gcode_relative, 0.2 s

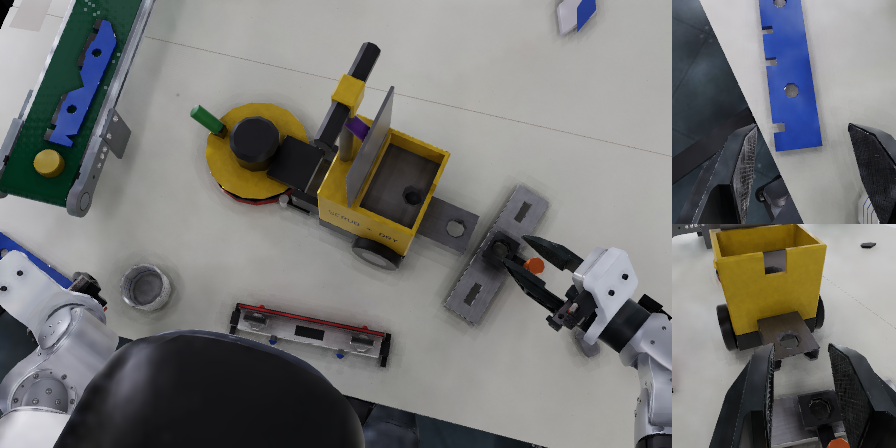R 278 -187 125, 48 83 -27, 86 -50 -1, 28. L 128 298 51, 28 54 -79, 90 -44 1, 51. Camera 83 -36 761, 27 7 -96, 24 -97 0

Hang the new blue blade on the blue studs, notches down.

T1 G91 G1 X0.0 Y0.0 Z0.0 A0.0 B0.0 C0.0 S29.8
T2 G91 G1 X2.8 Y6.7 Z-10.6 A0.3 B0.1 C3.3 S51.8
